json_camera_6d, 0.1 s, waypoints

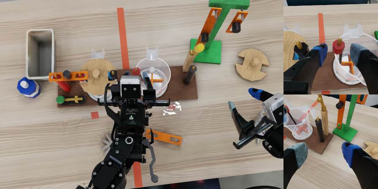R 219 11 642, -48 -66 58, 85 -52 12, 48. L -14 -45 726, 4 -82 56, 100 1 -6, 33. Camera 817, 0 -25 -97
{"right": {"position": [0.219, 0.011, 0.642], "rotation": [-0.221, -0.549, -0.806, 0.847, -0.518, 0.121], "gripper": 0.048}, "left": {"position": [-0.014, -0.045, 0.726], "rotation": [-0.040, -0.566, -0.824, 0.998, 0.011, -0.056], "gripper": 0.033}}

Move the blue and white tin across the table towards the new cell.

{"right": {"position": [0.219, 0.010, 0.643], "rotation": [-0.219, -0.558, -0.800, 0.845, -0.518, 0.130], "gripper": 0.050}, "left": {"position": [-0.042, -0.014, 0.696], "rotation": [-0.028, -0.638, -0.769, 0.998, 0.021, -0.053], "gripper": 0.033}}
